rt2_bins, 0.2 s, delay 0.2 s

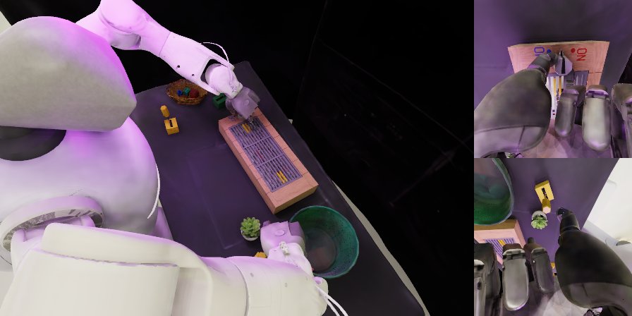R 354 -331 215, 9 -6 -99, -66 -75 -2, 67, tips -59 -56 201, -55 -137 201, -26 -77 97, -6 -79 92, 12 -86 83. L 544 186 84, 19 43 -88, 70 -69 -18, 27, tips -47 79 194, -45 117 195, -27 81 94, -5 83 90, 13 89 80. Camera 208 -429 891, 24 47 -85, 89 -46 0

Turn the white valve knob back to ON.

0 128 128 128 128 128 128 68 128 128 128 128 128 128 128 128 128 128 128 128 128 128 128 128 128 128 128 129 93 188 128 128 128 128 128 128 128 128 128 128 128 128 128 128 128
